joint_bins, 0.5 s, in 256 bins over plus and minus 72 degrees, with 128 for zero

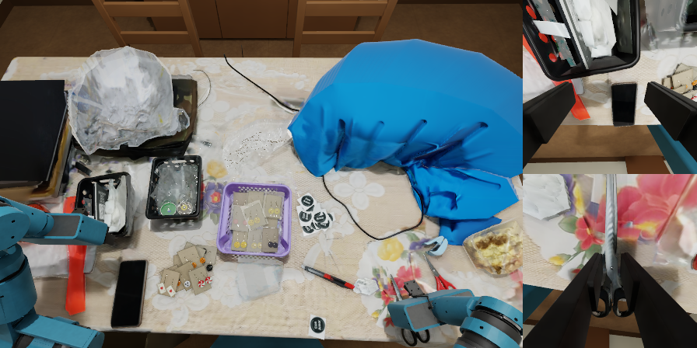R joints 122 -83 54 109 30 -129 -146, 344 -337 30, -1 -1 -100, 25 -97 0, 18. L joints -123 -89 106 -110 -14 141 -25, 467 414 141, 1 0 -100, 1 -100 0, 72. Camera 369 -3 766, 40 4 -92, 3 -100 -3

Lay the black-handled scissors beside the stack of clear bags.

137 99 117 106 116 128 157 0 128 128 128 128 128 128 128 255
